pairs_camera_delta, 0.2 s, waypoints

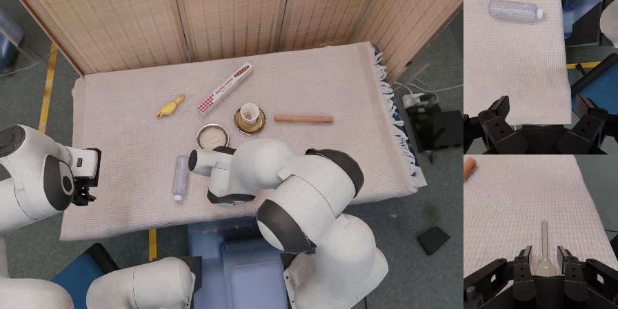R 118 73 1126, 74 17 65, 7 94 -33, 34. L -395 80 831, 3 32 95, 4 95 -32, 85. Camera 1138, -2 -32 -95

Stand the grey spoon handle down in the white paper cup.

R: position x=+8 y=+0 z=+6 rotation rx=-0.3 ry=+0.0 rz=-0.1 grip=+1 | L: position x=+0 y=+0 z=+0
